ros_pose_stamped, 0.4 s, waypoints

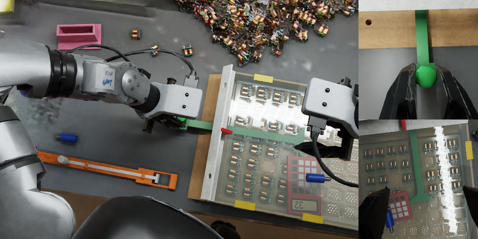R 312 -99 142, -11 48 -87, 98 21 -1, 79. L 245 87 46, 15 -56 -81, -96 -27 1, 18. Camera 100 17 724, 20 11 -97, 47 -88 0
right_pose: {position: {x: 0.3121, y: -0.0986, z: 0.1423}, orientation: {x: -0.611, y: -0.750, z: -0.155, w: 0.202}}
right_gripper: {position: 0.0787}
left_pose: {position: {x: 0.2450, y: 0.0870, z: 0.0460}, orientation: {x: 0.759, y: -0.575, z: 0.241, w: 0.187}}
left_gripper: {position: 0.0181}

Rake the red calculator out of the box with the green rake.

right_pose: {position: {x: 0.3121, y: -0.0985, z: 0.1424}, orientation: {x: -0.610, y: -0.750, z: -0.155, w: 0.202}}
right_gripper: {position: 0.0797}
left_pose: {position: {x: 0.2609, y: 0.0797, z: 0.0520}, orientation: {x: 0.764, y: -0.565, z: 0.258, w: 0.177}}
left_gripper: {position: 0.0000}
